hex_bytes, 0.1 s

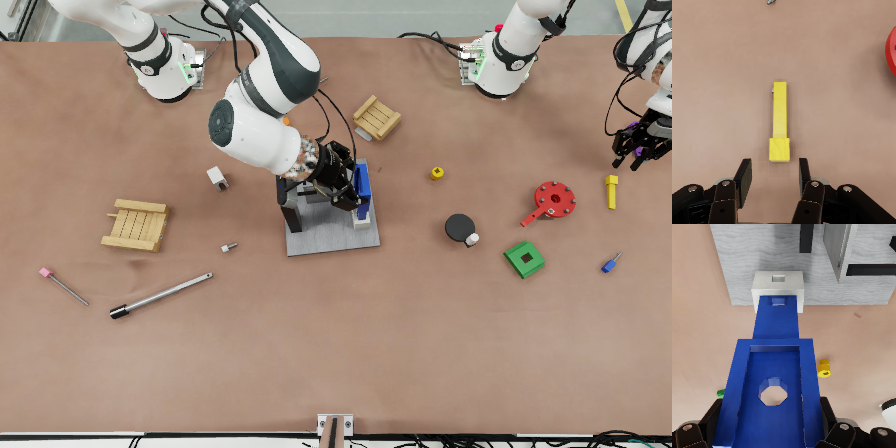R 43 717 354, 64 77 6, -11 1 99, 77. L 770 868 484, -8 91 -41, -98 0 20, 44. Camera 932, -2 94 34, 100 2 0

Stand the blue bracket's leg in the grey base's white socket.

81E800821800800800954800800800800800800818
